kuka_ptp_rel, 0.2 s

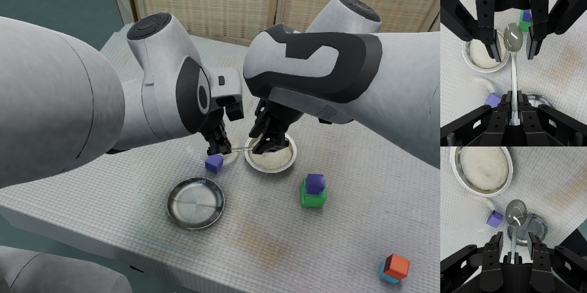R joints 4 1 25 -132 27 131 31, 417 54 200, -15 31 -94, -91 -42 0, 34. L joints 9 -20 -23 -158 -43 143 43, 391 119 184, 11 -32 -94, -93 -36 1, 7. Camera -5 1 812, 52 17 -84, 32 -95 1

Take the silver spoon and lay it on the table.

R: PTP_REL {A1 0.01, A2 0.00, A3 0.00, A4 0.00, A5 0.00, A6 0.00, A7 0.12}
R: GRIP(34.0)
L: PTP_REL {A1 -0.22, A2 -0.67, A3 -0.72, A4 -0.13, A5 -0.17, A6 0.16, A7 -2.09}
L: GRIP(0.0)
